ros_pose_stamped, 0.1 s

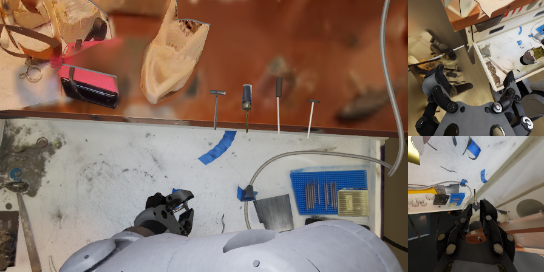R 354 -64 173, 47 -22 -86, 77 57 28, 16. L 252 442 358, 74 -31 -60, -38 -92 0, 121. Camera 305 -179 998, 20 11 -97, 9 -99 -9
right_pose: {position: {x: 0.3544, y: -0.0642, z: 0.1728}, orientation: {x: 0.465, y: 0.844, z: 0.018, w: 0.267}}
right_gripper: {position: 0.0158}
left_pose: {position: {x: 0.2521, y: 0.4418, z: 0.3576}, orientation: {x: 0.878, y: -0.173, z: 0.438, w: 0.088}}
left_gripper: {position: 0.1206}

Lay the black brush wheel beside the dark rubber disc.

right_pose: {position: {x: 0.3571, y: -0.0985, z: 0.1917}, orientation: {x: 0.413, y: 0.864, z: 0.046, w: 0.284}}
right_gripper: {position: 0.0000}
